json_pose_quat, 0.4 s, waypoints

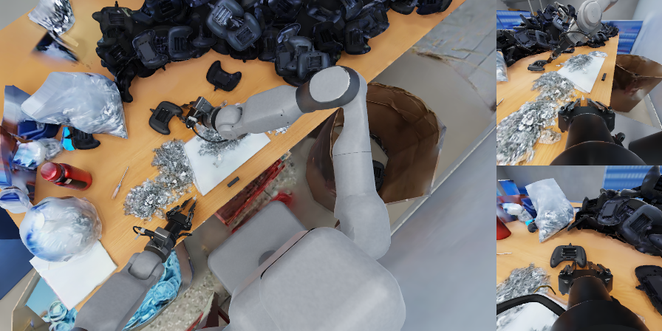R 669 -99 745, 71 28 -64, 37 -93 0, 32. L 382 65 742, 32 -72 -61, -92 -40 0, 17. Camera 173 -7 1906, 15 -13 -98, -65 -76 0
{"right": {"position": [0.669, -0.099, 0.745], "rotation": [0.081, -0.890, -0.170, -0.416], "gripper": 0.032}, "left": {"position": [0.382, 0.065, 0.742], "rotation": [0.239, 0.751, -0.491, 0.370], "gripper": 0.017}}

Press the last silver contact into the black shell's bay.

{"right": {"rotation": [0.081, -0.889, -0.170, -0.416], "gripper": 0.022}, "left": {"position": [0.382, 0.065, 0.740], "rotation": [0.241, 0.751, -0.493, 0.368], "gripper": 0.010}}
